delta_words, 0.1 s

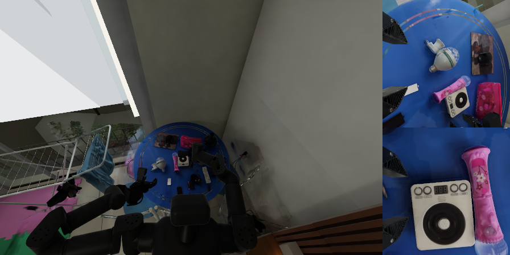R 20 1221 627, -11 99 7, -3 -7 100, 64. L -262 1035 400, 13 76 63, 98 0 -20, 69. Camera 1260, 2 76 65, 100 -2 0

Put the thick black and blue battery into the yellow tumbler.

R right 1 down 19 away 1 tipaway 0 open 1 L right 0 tipaway 0 open 1
